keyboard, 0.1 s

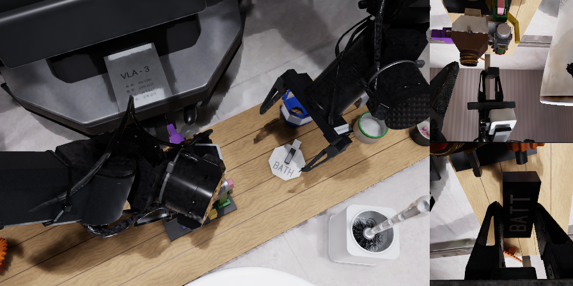R -90 584 139, -1 100 2, 27 2 -96, 26. L 105 552 217, -51 79 -33, 53 -1 -85, 101. Camera 912, 0 94 35, 100 0 0

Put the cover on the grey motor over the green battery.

R> d15 r6 w5 q2 l1 x26
